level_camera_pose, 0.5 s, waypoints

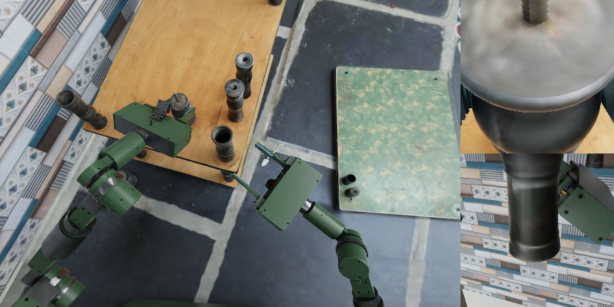R 22 556 145, -78 -11 62, -62 -1 -78, 85. L -150 568 295, 36 58 73, 90 1 -44, 57. Base. Camera 1009, -4 96 29, 100 4 0
R505639286422489562438499422085 L462642324536558573590501456057 B500500500

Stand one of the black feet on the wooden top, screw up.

R506639286422489562438499422086 L463643324536558573590501456017
